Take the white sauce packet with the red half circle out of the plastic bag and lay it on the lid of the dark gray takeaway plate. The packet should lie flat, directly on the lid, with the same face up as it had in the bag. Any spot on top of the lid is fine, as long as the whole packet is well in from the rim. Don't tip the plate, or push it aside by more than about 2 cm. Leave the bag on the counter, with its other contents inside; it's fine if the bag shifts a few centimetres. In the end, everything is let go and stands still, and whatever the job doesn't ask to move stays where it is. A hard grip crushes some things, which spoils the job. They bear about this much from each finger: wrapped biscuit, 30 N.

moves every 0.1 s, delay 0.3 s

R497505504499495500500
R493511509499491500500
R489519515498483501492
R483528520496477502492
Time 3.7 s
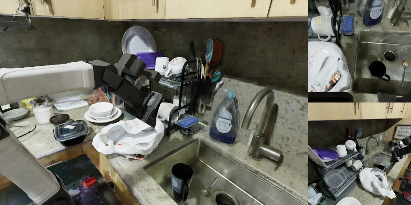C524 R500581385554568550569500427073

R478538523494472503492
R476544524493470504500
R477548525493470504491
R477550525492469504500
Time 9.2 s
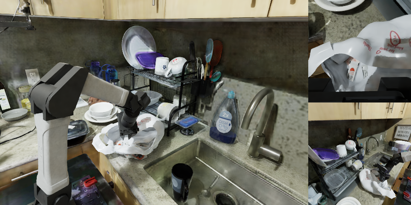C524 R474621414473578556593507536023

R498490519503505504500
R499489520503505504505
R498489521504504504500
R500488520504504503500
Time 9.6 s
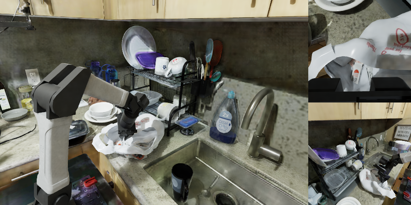C524 R471624415470578554594514533014

R500489519504504503493
R500489519503504503493
R499490520503504503500
R498491521503505504505
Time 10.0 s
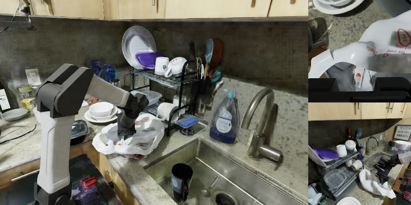C524 R469625417467578554594519530014

R498491520503505504500
R499491519503505504500
R499491520502505504500
R499491520502505504500
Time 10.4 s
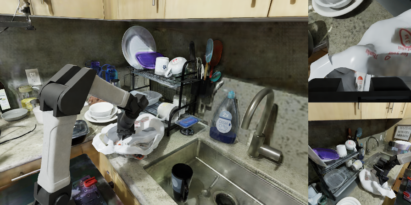C524 R467626418465577554594524526010

R498492520502505504500
R498492518502504504500
R498493516502504504490
R499493516503504504490
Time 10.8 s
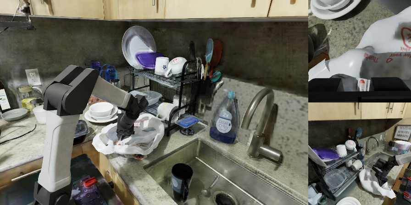C524 R466627420464577553593528523010

R498494515503504504500
R498495514502504504500
R497497513502504504500
R496499512501504504500
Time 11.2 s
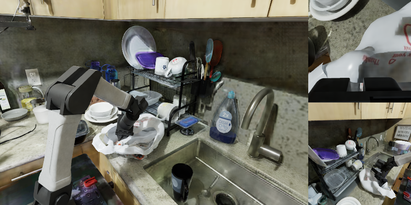C524 R464629421461576552592534519000

R497499511501504504500
R497501509501504505500
R496502508501505505500
R496503507500505505500
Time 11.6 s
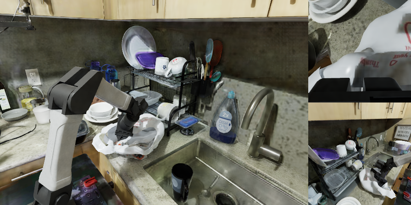C524 R463630422460575553591537516000

R496505505500505506500
R496505505500504505500
R498505504500503504500
R502505504501503502500
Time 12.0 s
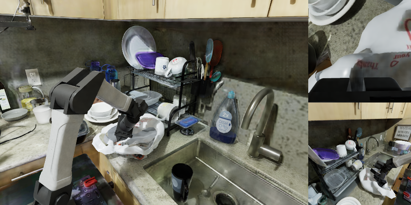C524 R462631423459574553590541513000

R504505505501503500500
R506505504501504500500
R505503504501503500500
R505501504501503500500
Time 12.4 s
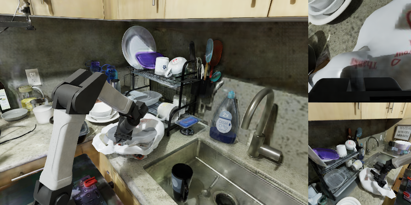C524 R461634423457573553589544511000

R504500504
R503499504
R503499504
R503500503
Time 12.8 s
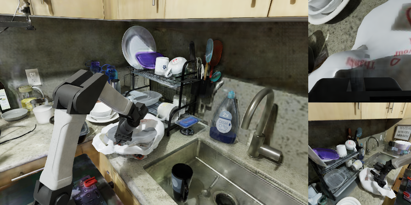C524 R461635423457573553589544511000

R503500503
R502500502
hold
hold
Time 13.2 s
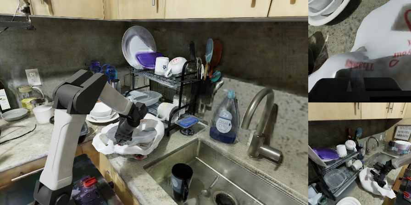C524 R461635423458573554589544511000

hold
hold
R503500499
R504500498
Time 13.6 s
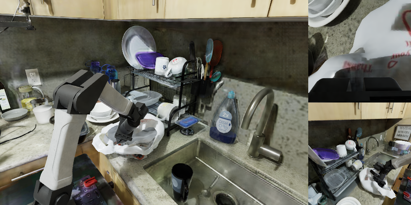C524 R461635424458572555589544510000

R504500498
R503500498
hold
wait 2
R499502498
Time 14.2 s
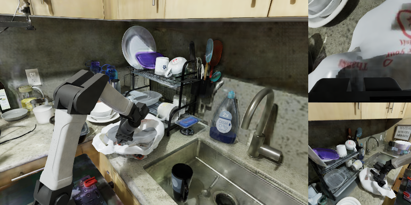C524 R462635424459572555589544509000

R499504498
R499505497498499500500
R498507497
R498508497498499501500
R498507497
R498507497498500501500
R498508496
R498510496497500501500
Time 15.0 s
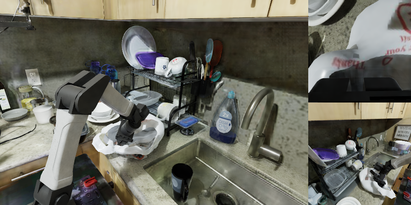C524 R462636423458573554589545508000

R500500500500500500500
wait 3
R502500501502498495500
R504501502504497490500
R507501504506495486500
R510500505508494482500
R514498505509493478500
R516497506510492475500
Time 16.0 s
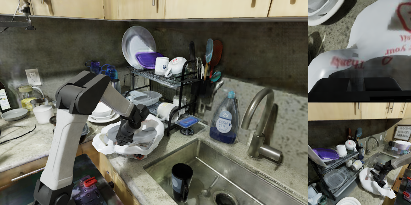C524 R462637423458572555589545509000

R519496507510492474500
R521496507510492475500
R524496506510493476500
R525496504510493478500
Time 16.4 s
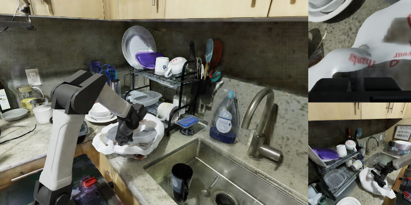C524 R463637424461572558592536517000

R526495503510493480500
R525493502510493482500
R521493500508495486500
R515494500508494490500
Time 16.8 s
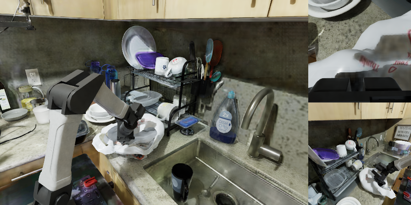C524 R467637426468571562594517530000

R508496501508491494500
R506495503508491495500
R506495504507492495500
R506496507507493496500
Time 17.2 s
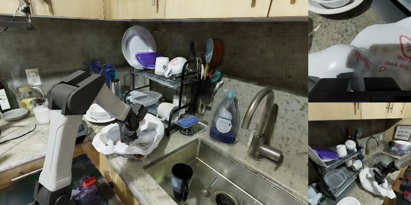C524 R472637427471569566593505536000

R506497509507493496500
R506499509507494497500
R505498508505495497500
R504498507504497498500
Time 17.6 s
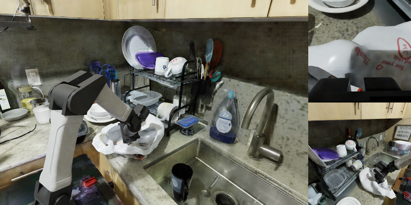C524 R474636427470567567591500542000

R503498506503498498500
R503498506502499498500
R500500500500500500500
hold
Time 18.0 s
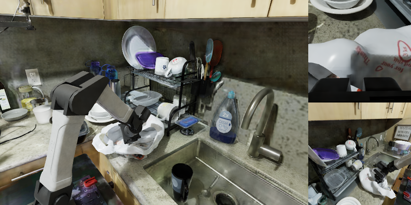C524 R474637427468565568589497545000

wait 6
R501496501501500499500
R501491502502500499500
R501486501
R500480500500500500500
R499473497498502500500
R499466494496504500500
R499461488495506499514
R500457484495507498511
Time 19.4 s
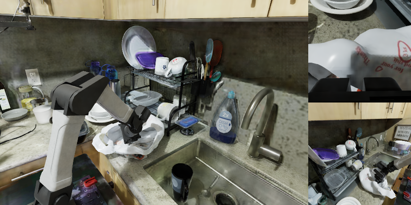C524 R474637427467566568589498545000

R500461484496507498530
R500469486497506498515
R500476488497505499512
R501480489497505499500
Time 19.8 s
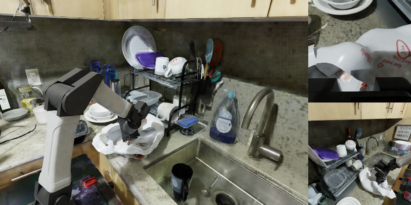C524 R473632424468569565590501543016

R501480489498505499500
R502479489499505498500
R502478491500504498500
R501481493500504498500
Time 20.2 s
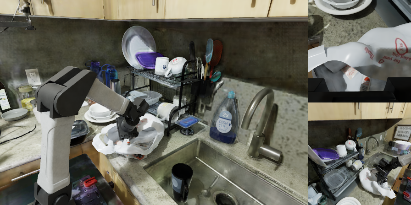C524 R473628420470572563591503540032

R500485494499503499500
R500486494500503499500
R500486495500503499500
R501486496501503499500
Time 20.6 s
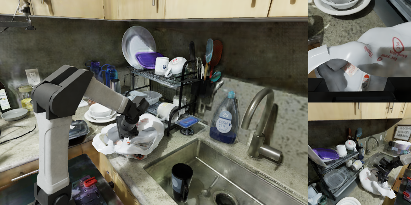C524 R473626419472572563592502539032

R501487497
R500492498
R499499498
R499503498
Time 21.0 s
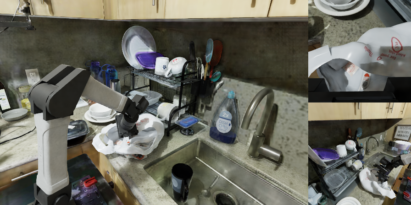C524 R473625418473573563593502538032

R499503499
R499503499
R499503499
R499502499
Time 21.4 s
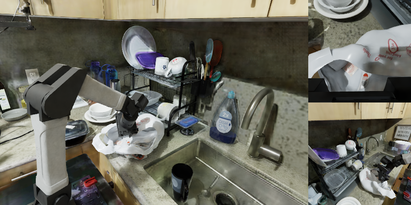C524 R473622418474572564593501536032

R499502499
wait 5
R501503503499501499500
R501505505499502498500
R501507507499503497500
R503509508500505496500
R503510511500505496500
R502509514501504496500
R503505514502503496500
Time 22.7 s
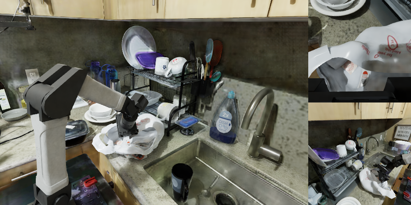C524 R474623417477574563594501533032

R503507514502503496500
R503509513502504496500
R503510515502504495500
R503511516502504495500
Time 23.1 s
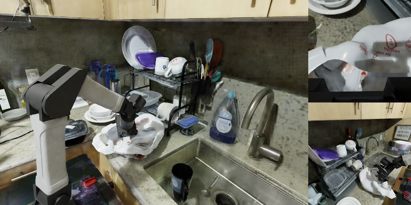C524 R474625418481575564595499530032

R503509515502504496500
R503511514502503496500
R502513513501502497500
R501514513502501497500
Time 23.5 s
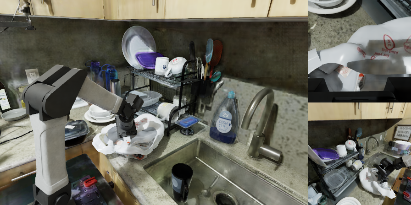C524 R474626419486575565596495527032

R500515514502500497500
R500513512
R500512513
R500512513
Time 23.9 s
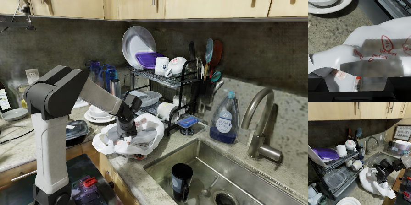C524 R475628421490575566597492524032

R499514513
R498515512501500498500
R498513511
R499512511501499499500
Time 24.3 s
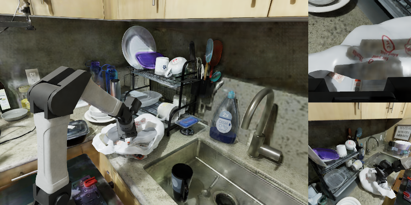C524 R476630423491574566597490524032

R501513512500498500500
R501513512500497501500
R501509512
R502502513502497500500
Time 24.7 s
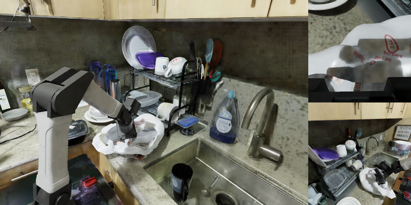C524 R475632424492575566597490524032

R502498514503497499500
R502498514503497499500
R502498512503498499500
R500497509503498499500
